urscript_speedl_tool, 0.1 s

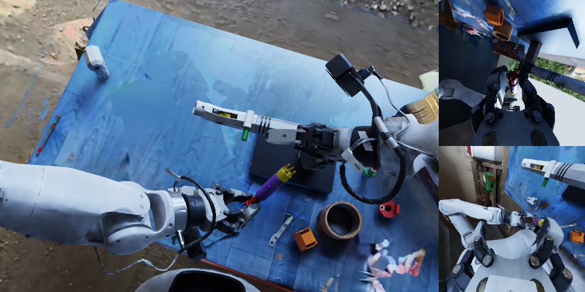R 104 531 174, -78 58 22, 60 80 5, 110. L 60 692 101, 87 47 15, -33 33 89, 22. Camera 857, 0 95 31, 100 0 0

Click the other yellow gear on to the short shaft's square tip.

speedl(in_tool([0.023, -0.018, 0.092, 0.39, 0.27, 0.04]), a=5) # right
rq_move(0) # right
speedl(in_tool([0.000, 0.000, 0.000, 0.00, 0.00, 0.00]), a=5) # left
rq_move(255) # left
